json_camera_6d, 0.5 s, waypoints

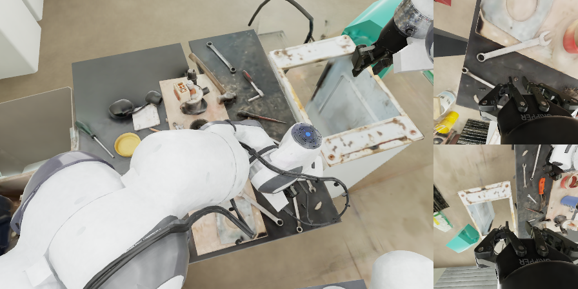R 376 -185 669, -2 30 95, -99 11 -5, 49. L 188 137 863, 0 47 88, -60 -71 37, 33. Camera 843, 0 -46 -89
{"right": {"position": [0.376, -0.185, 0.669], "rotation": [0.117, 0.947, -0.298, -0.993, 0.107, -0.050], "gripper": 0.049}, "left": {"position": [0.188, 0.137, 0.863], "rotation": [-0.797, 0.533, -0.284, -0.604, -0.706, 0.370], "gripper": 0.033}}

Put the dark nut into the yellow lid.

{"right": {"position": [0.376, -0.185, 0.669], "rotation": [0.123, 0.949, -0.289, -0.992, 0.113, -0.052], "gripper": 0.049}, "left": {"position": [0.190, 0.146, 0.881], "rotation": [-0.794, 0.538, -0.282, -0.608, -0.703, 0.370], "gripper": 0.033}}
